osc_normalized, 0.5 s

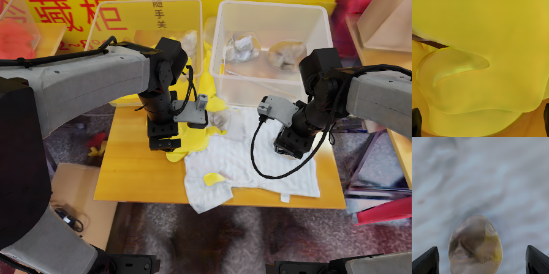R 308 -164 42, 14 16 -98, 89 -45 5, 70. L 322 124 40, 6 0 -100, -99 -15 -6, 97. Camera 48 9 551, 45 3 -89, 4 -100 -2

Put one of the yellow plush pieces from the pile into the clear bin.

[-0.020, -0.014, -0.087, 0.000, 0.071, 0.000, -0.45, -0.004, -0.001, -0.070, 0.011, 0.049, -0.001, -1.00]
